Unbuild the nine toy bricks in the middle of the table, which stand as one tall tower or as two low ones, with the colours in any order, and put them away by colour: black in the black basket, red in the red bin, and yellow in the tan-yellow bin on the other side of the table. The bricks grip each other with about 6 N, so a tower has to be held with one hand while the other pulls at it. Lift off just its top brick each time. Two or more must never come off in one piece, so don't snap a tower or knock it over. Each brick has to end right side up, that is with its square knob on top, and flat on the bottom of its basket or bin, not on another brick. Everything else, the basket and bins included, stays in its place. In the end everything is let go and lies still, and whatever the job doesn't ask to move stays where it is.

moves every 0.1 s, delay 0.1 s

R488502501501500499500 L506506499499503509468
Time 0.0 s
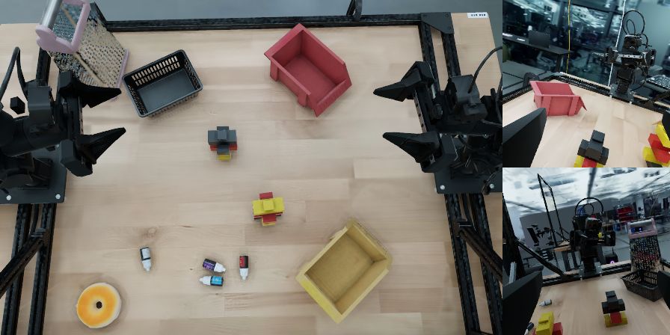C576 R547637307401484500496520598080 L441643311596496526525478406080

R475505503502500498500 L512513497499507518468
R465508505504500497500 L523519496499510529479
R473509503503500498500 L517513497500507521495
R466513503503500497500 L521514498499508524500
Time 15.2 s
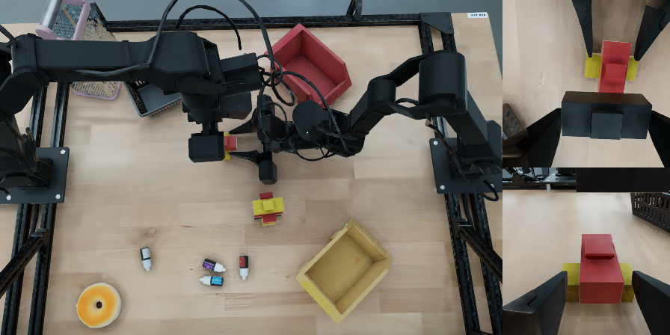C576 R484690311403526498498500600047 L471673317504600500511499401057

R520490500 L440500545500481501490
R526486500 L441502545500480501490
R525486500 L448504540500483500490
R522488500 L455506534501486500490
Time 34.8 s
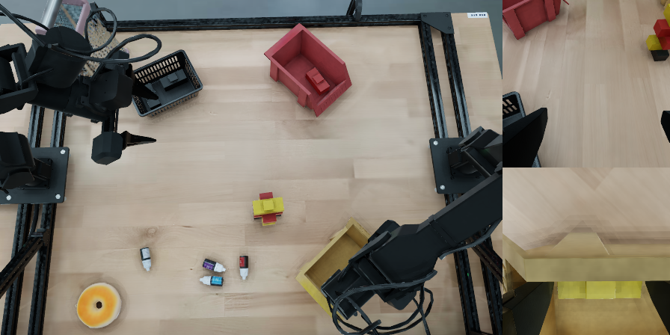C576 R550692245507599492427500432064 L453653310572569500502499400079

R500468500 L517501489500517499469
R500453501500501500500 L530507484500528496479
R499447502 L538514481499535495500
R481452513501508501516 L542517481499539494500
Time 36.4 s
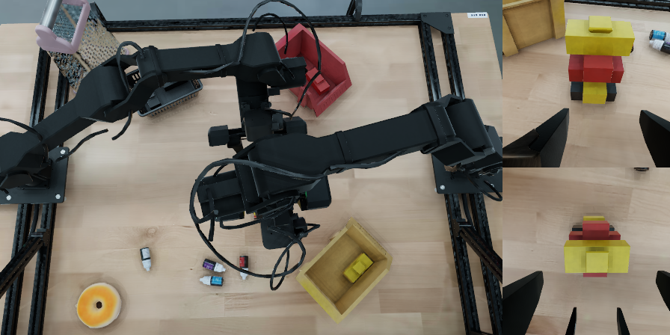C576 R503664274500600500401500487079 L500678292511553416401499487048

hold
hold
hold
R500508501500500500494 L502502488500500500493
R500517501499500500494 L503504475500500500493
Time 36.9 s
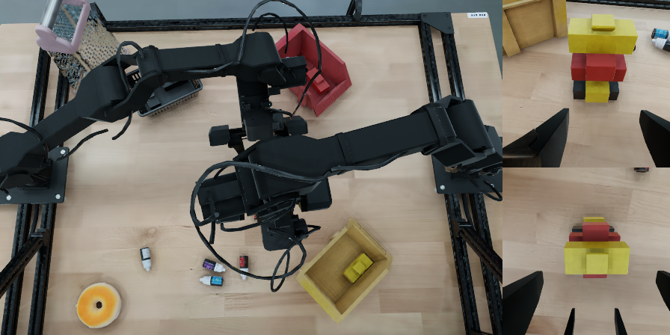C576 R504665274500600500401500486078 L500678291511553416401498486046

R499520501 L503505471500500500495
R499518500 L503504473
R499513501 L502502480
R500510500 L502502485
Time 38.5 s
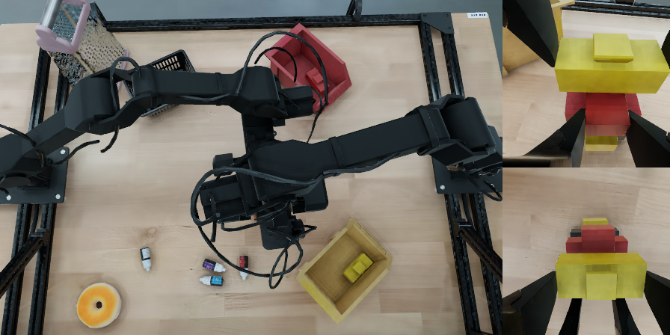C576 R503669275500600500401500487058 L503680278511553416401499486026

R500485500
R500496500
hold
hold
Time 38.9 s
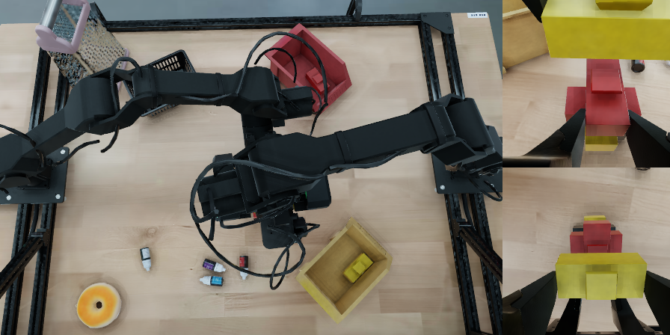C576 R504665275500600500401500487058 L503680278511553416401499486026

hold
R512498492500495500490 L500500500500500500523
R525498485500491500490 L500499500500500500523
R542500475500483500490 L499499506500500500517
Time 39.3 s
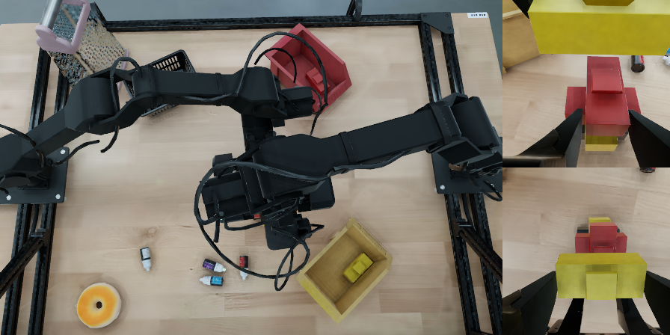C576 R508665272501600500402501481058 L503680278511553416401499486044

R552504470501477500490 L499498512
R557503467501473500490 L498498523
R557501468500472501490 L497496529
R549503472500476501490 L497496529
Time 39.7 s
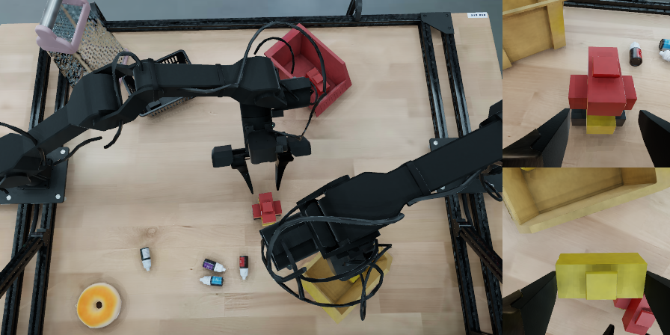C576 R530665260500600500414500449058 L502679286511553416401499486047

R543506476500480500490 L497497525
R526512485500488500490 L499499514
R513517493500493500490 L499500505
R503513498
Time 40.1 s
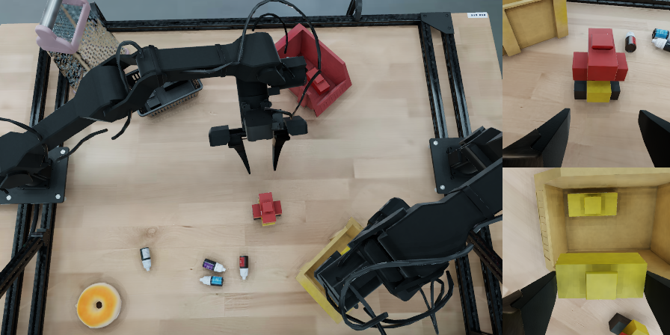C576 R542669254500600500426500433058 L501678292511553416401499486047

R501505499
hold
hold
hold
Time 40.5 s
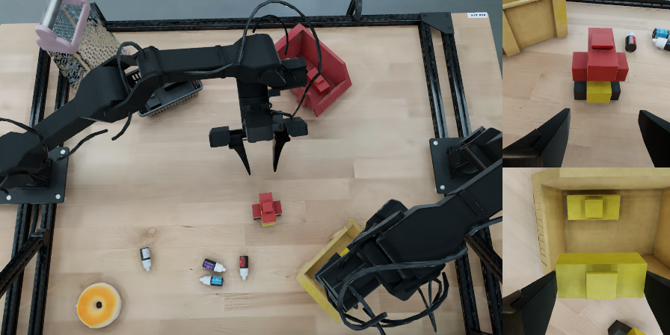C576 R542670253500600500426500432058 L501679292511553416401499486047

hold
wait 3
R500512500
R499524500
R499534500500499500490
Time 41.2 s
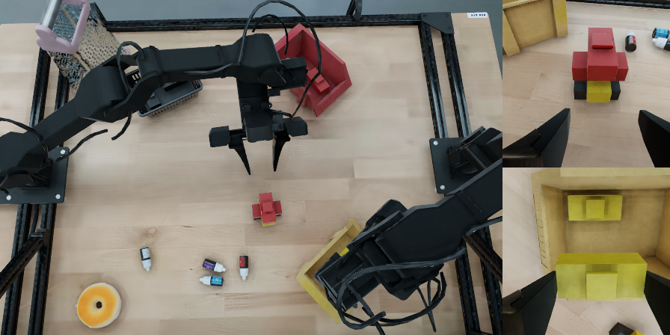C576 R542675253500600500426500432058 L501678292511553416401499486047

R499539500
R500533500
R500526500
R499517499
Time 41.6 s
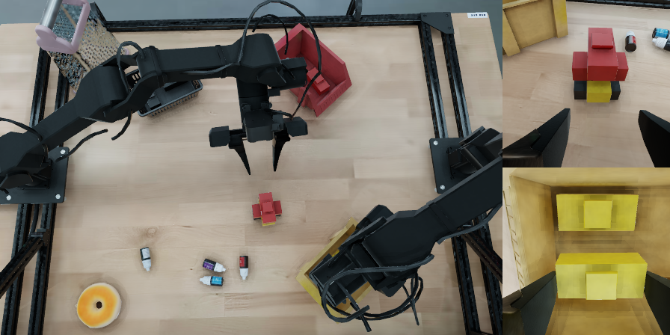C576 R542688253500600500427500432058 L501678292511553416401499486047

R499514500
R499507500
R500504501
R500502500500500500514
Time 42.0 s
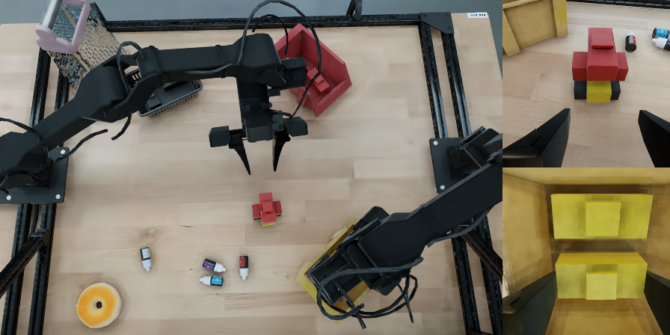C576 R542691253500600500427500432058 L501678292511553416401499486047

R500501500500500500506
hold
hold
hold
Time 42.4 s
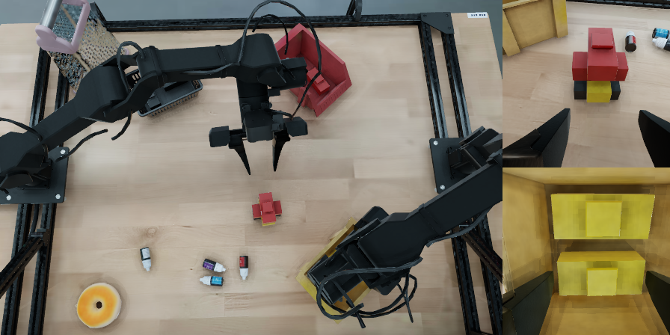C576 R542692253500600500427500432064 L501678292511553416401499486047

hold
R500484500 L499498501499495500500
R500468500 L496496500497490500500
R500448501500506500500 L494498496495483498500
R499438502500511500500 L493497491494478497500
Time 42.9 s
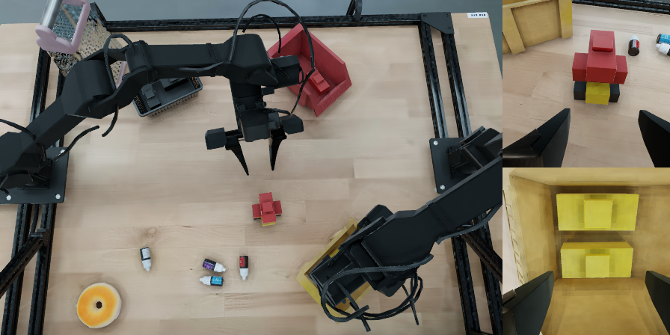C576 R542681253500600500426499433064 L499677292522550416404498474047

R489448507500525500516 L491499487493474497500
R482465512500536500516 L491498486493472497500
R475483514500543500511 L490499486493472497500
R474493514499543500500 L491499487493472496500
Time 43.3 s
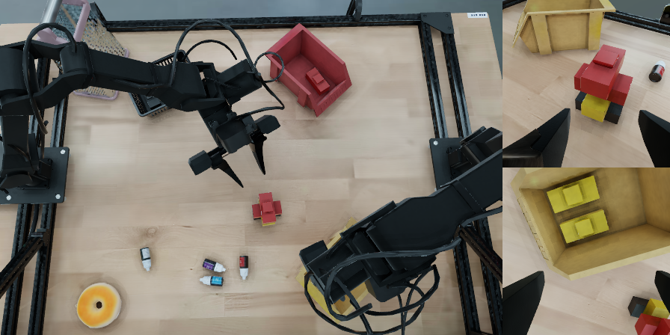C576 R536665257500600501404500471079 L496677286554543428420498439047

R473499515499543499500 L491499488493471495500
R474501515499543499500 L491499488494471495500
R474502515499543499500 L491500488495471494500
R474503515499543500500 L491499488495471493500
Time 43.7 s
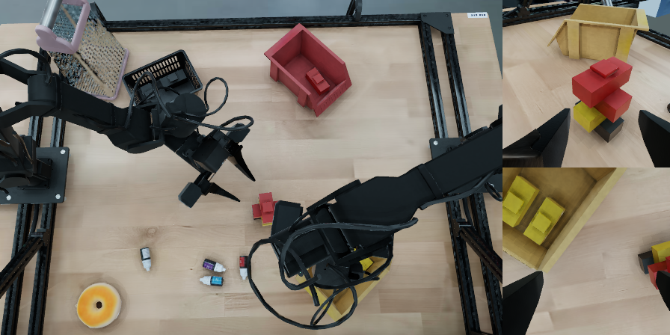C576 R525665263500600500405500531079 L493677281581534453450499414047

R473503515500543500500 L490500488495471494500
R473503515500543500500 L490500488496471494500
R472503515499542500500 L491502489497473494500
R471503516499542500500 L492502489498476495500
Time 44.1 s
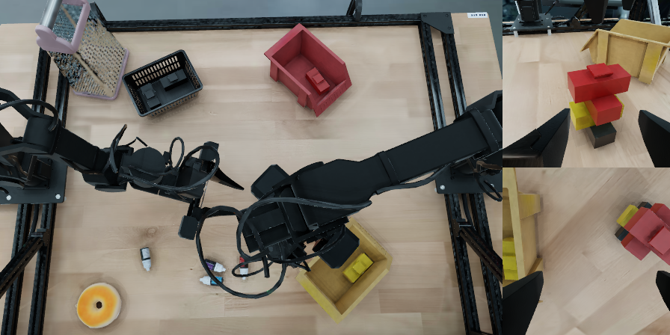C576 R514667268500600500438500579079 L490677275596525487487500401047

R473502515499537500500 L493502491499480496500
R476502513499532500500 L495501492499483496500
R484503509500522500500 L498502495499488497500
R489504506500516500500 L501502497500491498500
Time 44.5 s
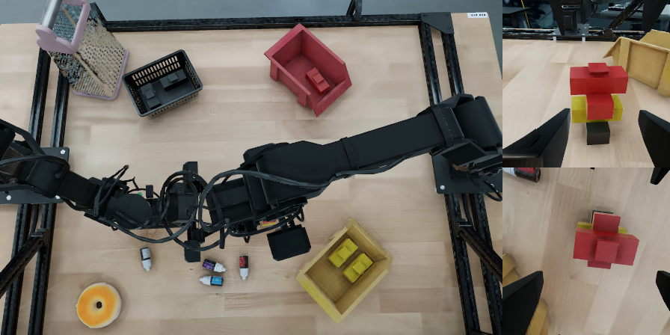C576 R505668274500600500480500598079 L488678272598519510511501401047

R495503503500508500500 L501502498500496499500
R498501501500503500500
hold
hold
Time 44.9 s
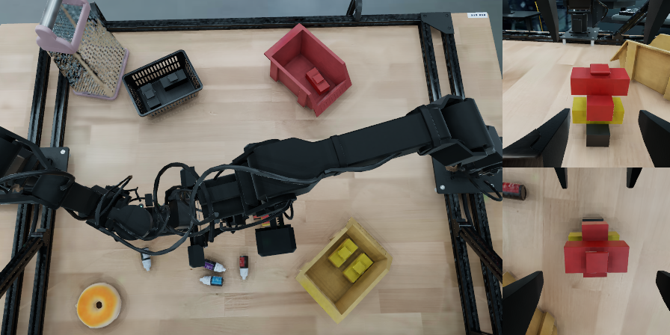C576 R504669274500600500486500599079 L488678272597518514514501401047

hold
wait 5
R500509500500499500494 L511505501500499500494
R500518500500499499494 L521511502500499500494
R500521500 L526512504
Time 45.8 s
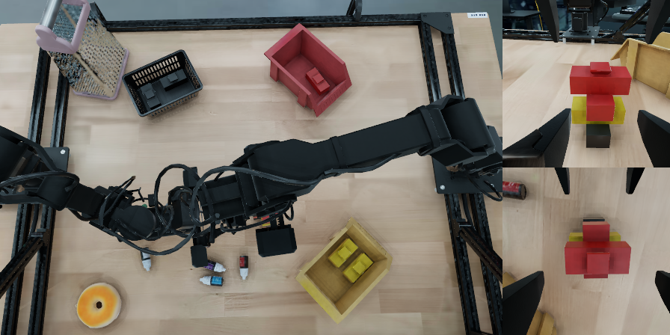C576 R504672274500600500485500599075 L492680272597518515515501401042

R500519501 L524512503
R501515500 L519510503
R500511500 L514507502
R500506500499499500472 L507504500500499500472
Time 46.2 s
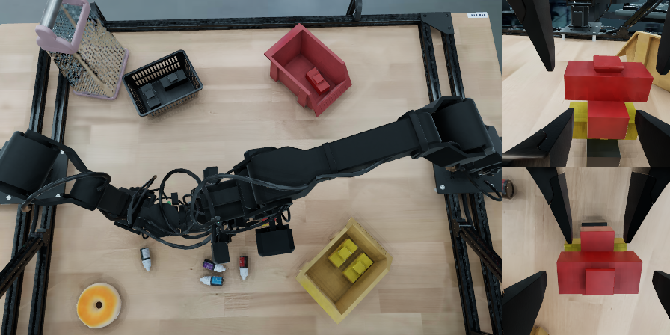C576 R504678275500600500485500599074 L500685274597518515515500401042

R500503500499499500472 L503502500500499500472
R501501500500500500482 L500501500500500500482
R500501500500500500489 L500500501500500500489
R501501499500500500490 L500500500500500500489
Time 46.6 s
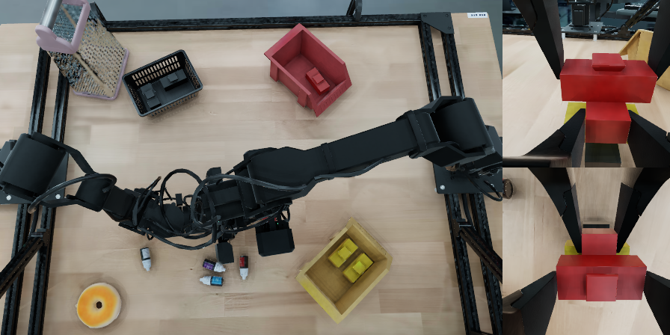C576 R504679275500600500484500599058 L500685274597518515516500401026

R500500499500500500490 L500500500500500500489
R500498500
R500496500
R501490500
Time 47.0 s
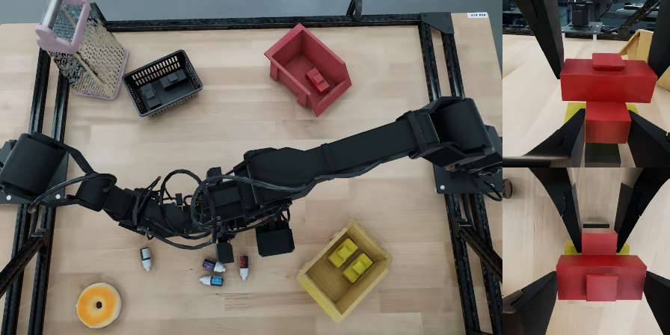C576 R504679275501600500484500599058 L500685274597518515516500401026

R500485500
R499479500
R500477500
R500486500
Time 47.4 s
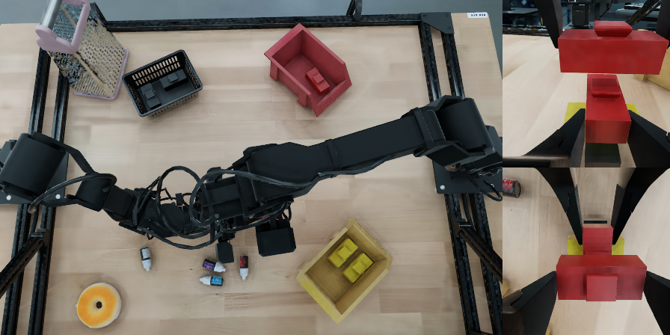C576 R504671275501600500484500599058 L500685274597518515516500401026

R500495500
hold
hold
hold
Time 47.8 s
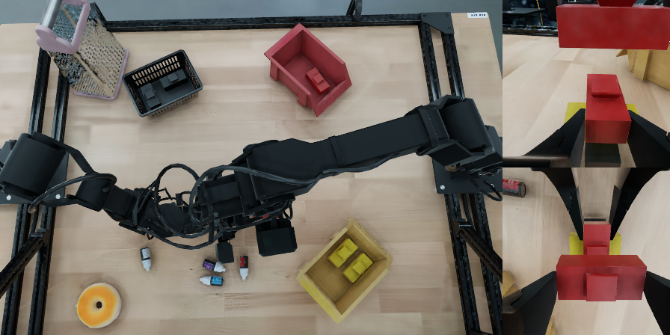C576 R504670274501600500484500599058 L500685274597518515516500401026

hold
R505497513500498500490 L500500500500500500540
R510492526500496500490 L500500500500500500540
R516493546501493500490 L500500500500500500540
R520495556501491500490 L500500500500500500526
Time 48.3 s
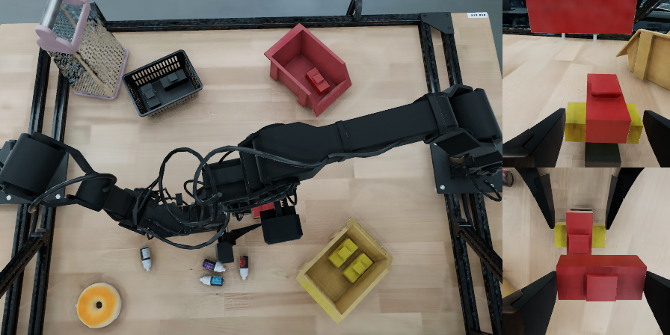C576 R507667284501600500480500598058 L500685274597518515516500401066

R523498563501489500490 L500500500500500500513
R523499565500488500490 L500500500500500500505
R524501565500487500490 L502502500500500503500
R524501565501487500490 L503503500499500506500
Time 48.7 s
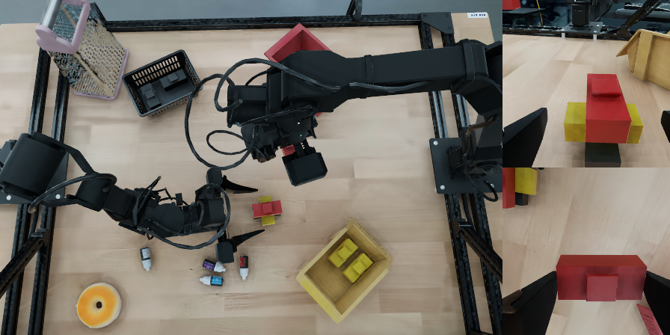C576 R516667310501600500465500594058 L500686274597520515516501401079

R524502563501487500490 L505504500499500508500
R523503563501488500490 L505504500499500509500
R520505554501490500490 L506506500499501511500
R517506546501492500490 L507506501498500512500
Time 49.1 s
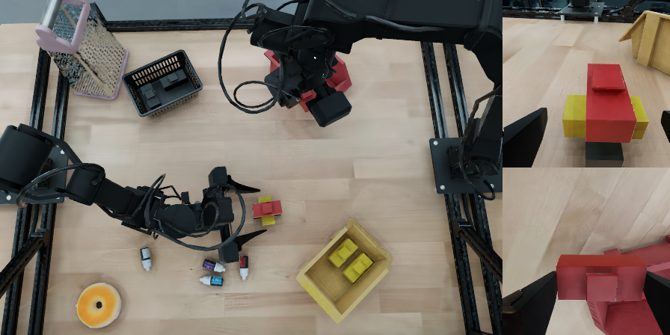C576 R524668335501600501449500586058 L502688274593533515516501401079

R511507531501495500490 L507507501498500513500
R508508522500496499490 L507507501498500513500
R504506510 L504503500499501508500
R502502503
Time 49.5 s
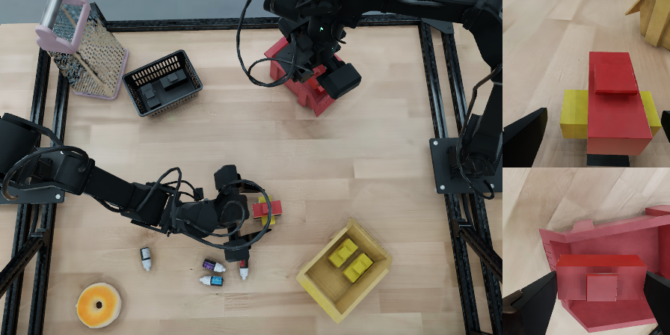C576 R527670344501600501444500583058 L504691275586549513515500401079

hold
hold
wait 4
R500511503 L501499499
R500524503 L501499498
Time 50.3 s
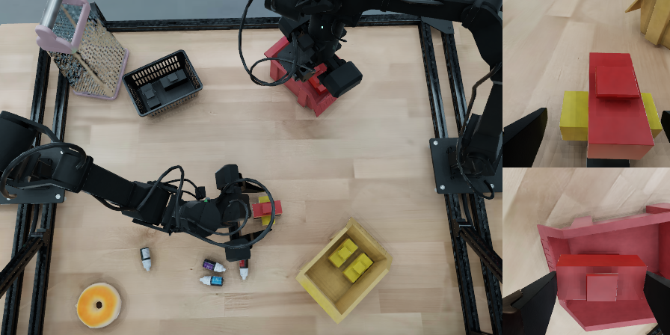C576 R527672344501600501444500583058 L504691274587548513515500401079

R499532503 L500500499500501500467
R499534502 L500500500500501500467
R499530501 L500500500500500500478
R500526500 L500500501500500500489
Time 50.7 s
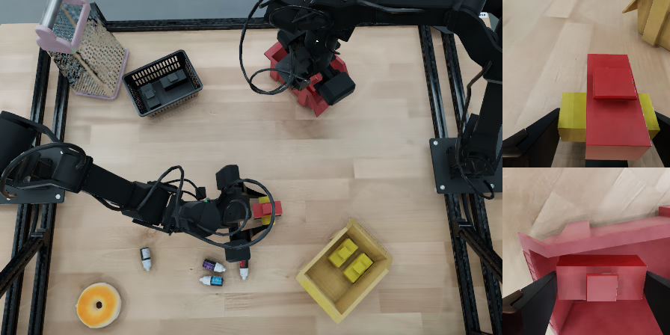C576 R527684345501600501444500583058 L504691274587548512514500401058

R500519500 L500500500500500500489
R500514500 L500501500500500500489
R499508500
R500505500
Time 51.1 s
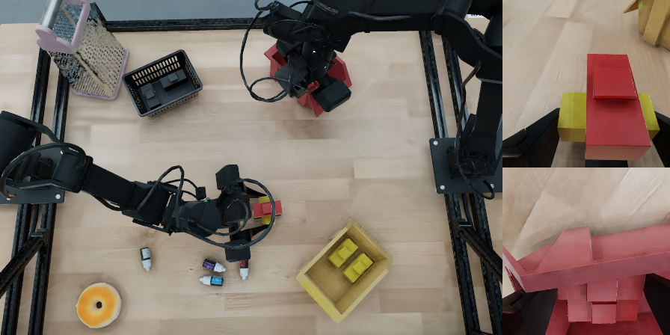C576 R527690345501600501444500583058 L504691274587548513514500401058

R500502500500500500514
R500501500500500500506
hold
hold
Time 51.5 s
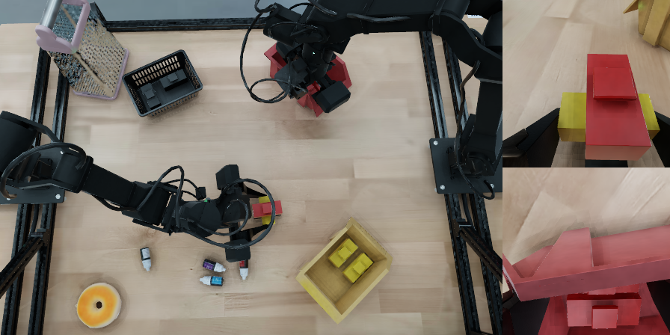C576 R527691345501600501444500583064 L504691274587548513514500401058

hold
hold
R500486500
R501472500
R500454499500501501500
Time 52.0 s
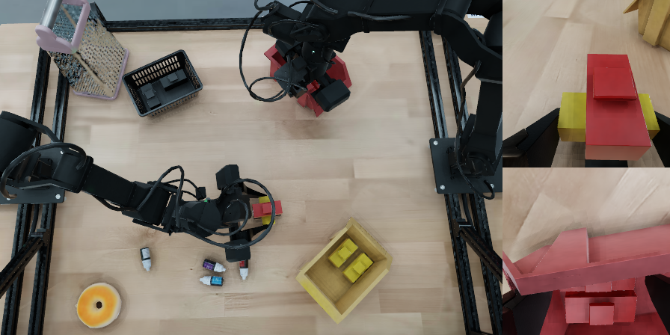C576 R527686345501600501444500583064 L504691274587548513514500401058

R501444497
R496447482498504504485
R491457467496506506485
R485475450495509508490
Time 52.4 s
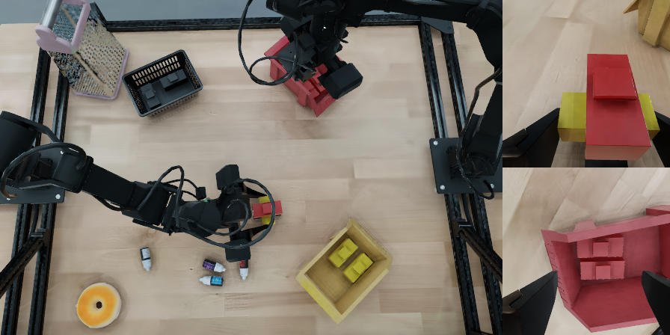C576 R526666339497600498449500586051 L504691274587548513514500401058

R482486440495511509500
R481498435494512510500
R481504435494512510500
R481509435495512511500
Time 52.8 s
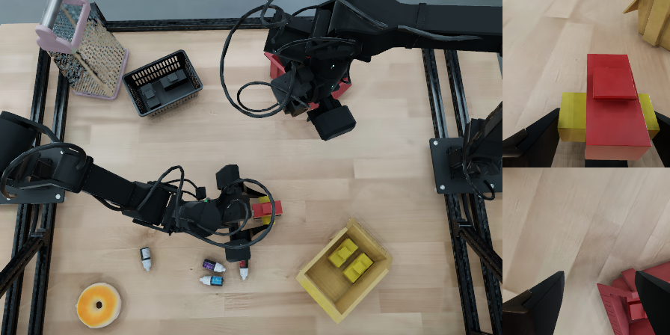C576 R519664314483598493462500593049 L504691274587548513514500401058

R480511436496512511500
R481514438496512510500
R481515440497511510500
R484515449498509508500
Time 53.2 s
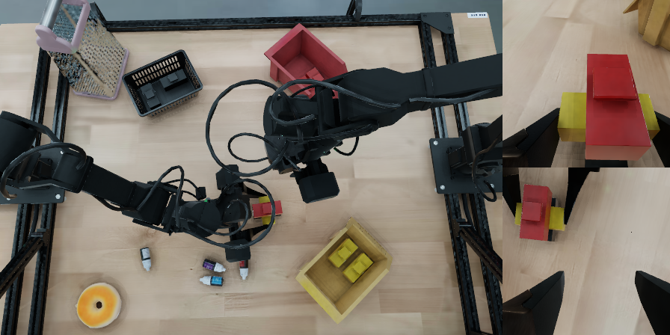C576 R512669289467594492478501597049 L504691274587548513514500401058

R486514458499507506500
R489513472499505504500
R491511481500504503500
R496507492
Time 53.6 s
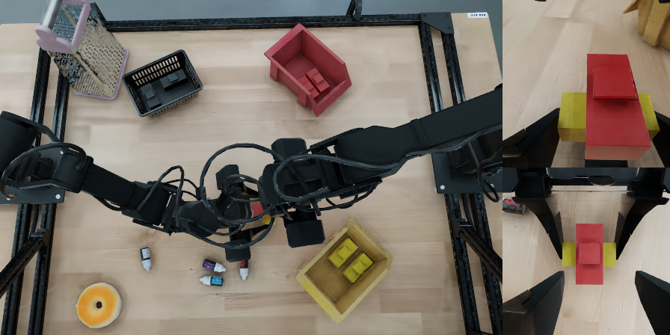C576 R507674276460592494485501599049 L504691274587548513514500401058

R499502498
hold
hold
hold
